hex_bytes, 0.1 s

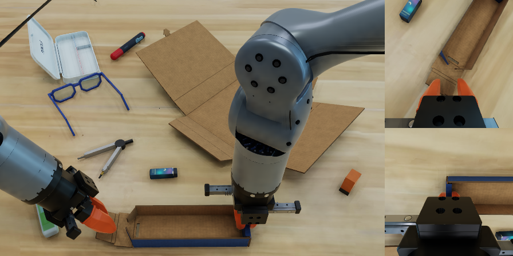R 79 500 269, 0 100 0, -100 0 -1, 9. L -135 476 262, 47 88 4, 51 -24 -82, 25. Camera 521, -1 72 69, 100 1 0

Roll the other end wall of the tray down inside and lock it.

800800800800800800FFF7F87EC7DD81C7FD72AB6E
